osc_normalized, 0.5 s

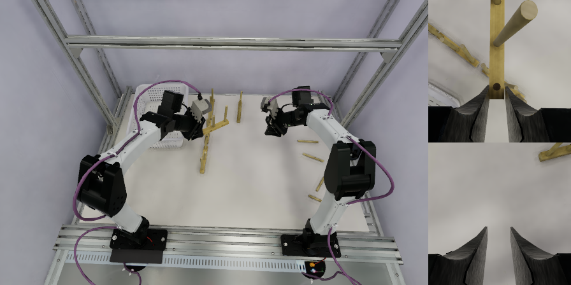R 414 -170 152, 30 68 -67, 94 -35 7, 26. L 364 100 193, 43 -65 -62, -84 -55 0, 18. Camera -181 15 928, 56 3 -83, 4 -100 -1

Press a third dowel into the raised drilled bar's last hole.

[0.099, -0.329, -0.148, -0.362, 0.109, 0.108, 0.38, -0.002, 0.001, -0.011, 0.000, 0.003, 0.005, 1.00]
